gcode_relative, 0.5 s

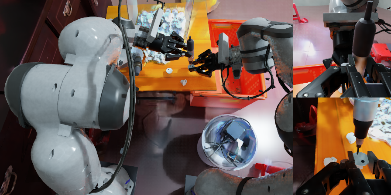R 545 -87 563, 1 85 -52, 100 0 1, 30. L 539 -57 680, -10 -97 -20, -99 10 -2, 26. Camera 65 1 1310, 37 12 -92, 15 -99 -7

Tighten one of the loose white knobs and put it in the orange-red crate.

T1 G91 G1 X6.1 Y-41.5 Z-5.8 A-5.4 B2.7 C-4.0 S0.4
T2 G91 G1 X7.3 Y82.8 Z-15.0 A4.3 B0.2 C0.2 S0.0
